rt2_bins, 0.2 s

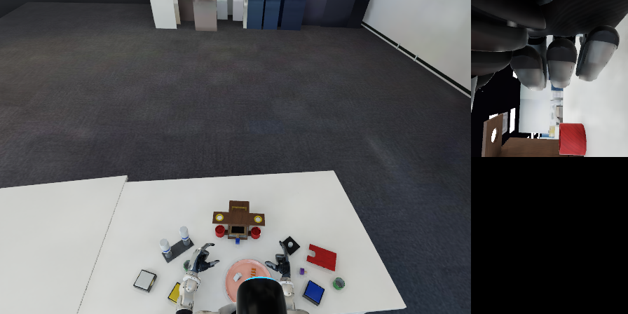R 298 -122 77, 58 80 12, -81 58 8, 86, tips -26 -39 122, -25 -155 116, -1 -82 78, 13 -84 73, 29 -89 66. L 289 119 98, 33 -94 -1, 91 32 25, 55, tips 16 55 136, 15 125 135, 20 80 82, 32 83 74, 44 86 63. Camera -127 66 1125, 68 -3 -73, -1 -100 3

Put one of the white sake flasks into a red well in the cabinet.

0 128 128 128 128 128 128 0 128 128 128 128 128 128 128 128 128 128 128 128 128 128 128 138 139 135 174 133 115 112 129 130 128 129 126 128 128 128 128 128 128 128 128 128 128
